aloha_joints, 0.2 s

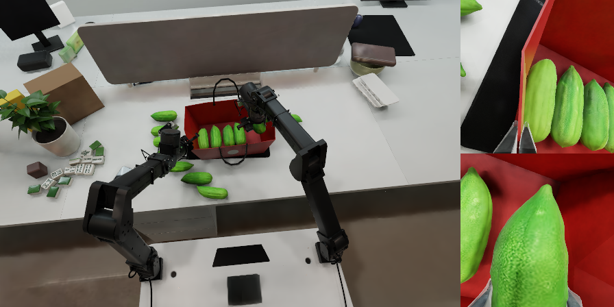R joints 25 140 141 -76 12 2, 497 -120 119, 32 -8 -94, 32 -93 19, 49. L joints -18 97 56 2 0 -42, 443 165 109, 72 -24 -65, 20 -83 53, 3. Camera -99 29 918, 50 -3 -86, -9 -100 -2
[-0.310, 1.687, 0.979, 0.028, -0.003, -0.738, 0.03, 0.431, 2.441, 2.467, -1.323, 0.214, 0.030, 0.56]

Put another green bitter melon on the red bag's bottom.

[-0.310, 1.687, 0.979, 0.028, -0.003, -0.738, 0.00, 0.473, 2.518, 2.449, -1.289, 0.292, 0.302, 0.07]
